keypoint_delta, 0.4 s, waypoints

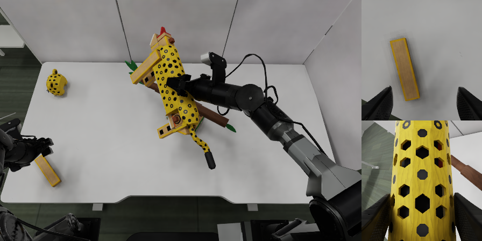R 5 548 376, -74 44 50, 63 71 31, 62. L -429 714 218, -8 98 19, 86 -3 51, 65. Camera 856, 1 90 43, 100 -2 0

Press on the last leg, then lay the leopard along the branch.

R500500500527528515475470490 L476530483490507491501499460
